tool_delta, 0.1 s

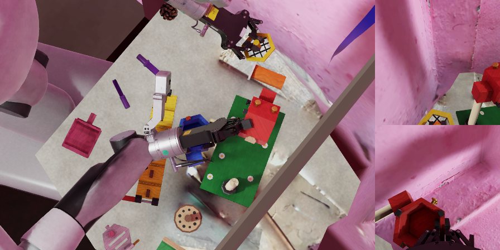R 114 1123 204, 93 -31 20, -19 -87 -47, 8. L 144 1171 384, 82 41 -40, -45 2 -89, 13. Camera 1343, 0 98 18, 100 0 0

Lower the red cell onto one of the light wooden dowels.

R499500499500500500492 L500500500500500500487
